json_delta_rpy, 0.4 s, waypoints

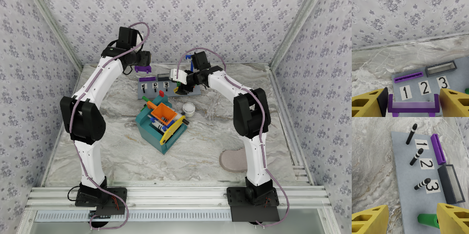R 494 -1 126, 29 70 -66, 94 -7 33, 46. L 560 160 241, 73 -12 -68, -15 -99 1, 49. Camera -112 -3 855, 50 1 -86, 0 -100 -1

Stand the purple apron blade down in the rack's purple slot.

{"right": {"position": {"x": 0.0, "y": 0.0, "z": 0.4}, "rotation": {"roll": 0.9, "pitch": -0.2, "yaw": 0.0}}, "left": {"position": {"x": 50.8, "y": 4.5, "z": -48.6}, "rotation": {"roll": 0.0, "pitch": -3.1, "yaw": 11.2}, "grip": 0.08}}
